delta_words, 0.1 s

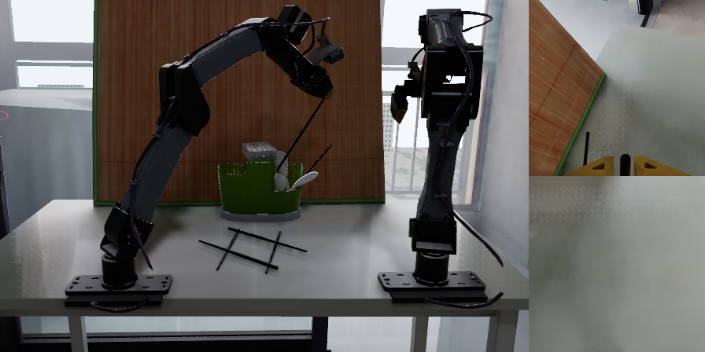R 371 187 1228, -3 90 44, 100 2 2, 93. L 152 131 1277, 68 60 42, 39 19 -90, 5. Camera 483, 0 26 97, 100 0 0

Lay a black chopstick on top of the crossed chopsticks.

R right 0 L left 16 down 28 near 19 tipnear 4 tipleft 7 close 5
